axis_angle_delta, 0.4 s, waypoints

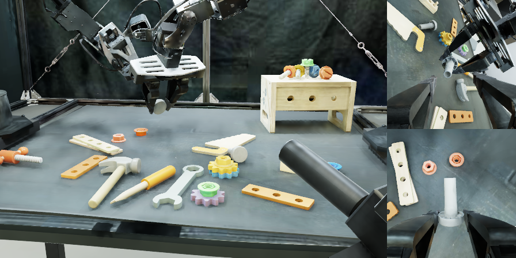R 9 58 95, 39 33 -86, 64 -77 0, 30. L 88 116 158, -57 -75 -34, -64 16 75, 42. Camera -755 -118 270, 95 13 -27, 13 -99 0

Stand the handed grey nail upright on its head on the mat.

right position: 1.5 0.3 1.9; rotation: 0.71 -0.64 -0.30 7.9; gripper: 0.0
left position: 0.0 0.0 0.0; rotation: -0.89 0.28 0.36 0.1; gripper: 4.2
